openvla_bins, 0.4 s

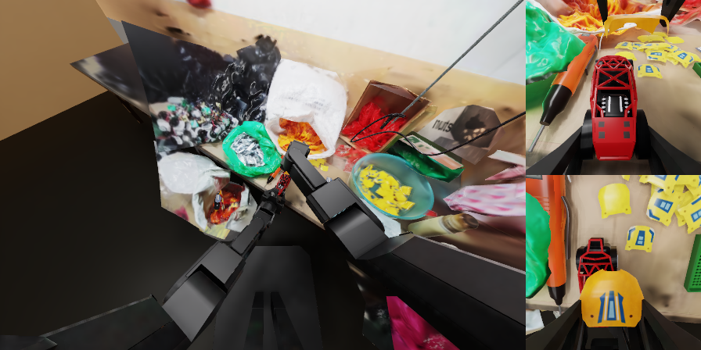R 132 -11 676, 2 46 89, 88 41 -24, 52. L 74 85 708, 45 -55 71, 88 41 -24, 54. Base. Camera 681, 0 -50 -87

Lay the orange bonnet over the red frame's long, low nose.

120 123 135 125 124 127 120 128 128 128 128 128 128 115 128 128 128
